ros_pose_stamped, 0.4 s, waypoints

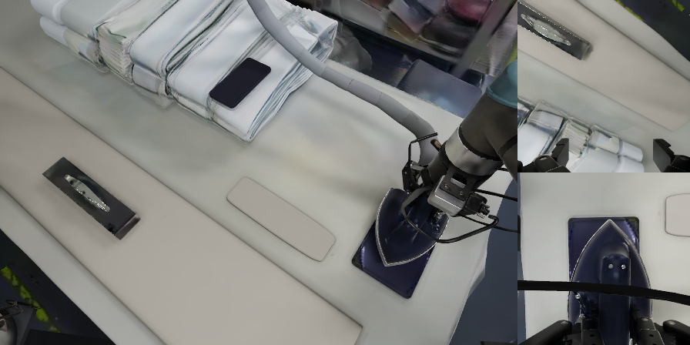R 297 -329 124, 0 0 -100, 56 83 0, 33. L 380 582 430, 49 1 -87, -1 100 1, 88. Camera 20 -53 686, 51 7 -85, 7 -100 -4
right_pose: {position: {x: 0.2972, y: -0.3292, z: 0.1245}, orientation: {x: 0.290, y: 0.957, z: -0.001, w: 0.000}}
right_gripper: {position: 0.0325}
left_pose: {position: {x: 0.3805, y: 0.5821, z: 0.4296}, orientation: {x: -0.002, y: 0.967, z: 0.004, w: 0.255}}
left_gripper: {position: 0.0876}

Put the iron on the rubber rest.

right_pose: {position: {x: 0.2828, y: -0.3325, z: 0.1192}, orientation: {x: 0.292, y: 0.956, z: -0.002, w: -0.001}}
right_gripper: {position: 0.0000}
